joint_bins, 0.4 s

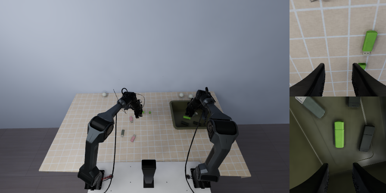R joints -6 111 -82 10 63 99, 392 -305 97, 9 13 -99, -94 33 -5, 33. L joints -24 124 -101 -16 63 -108, 395 42 78, 1 -27 -96, 100 -3 1, 33. Camera -70 9 866, 62 0 -78, -1 -100 -1

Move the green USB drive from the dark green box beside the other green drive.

121 131 134 128 120 122 86 127 128 131 128 126 127 86
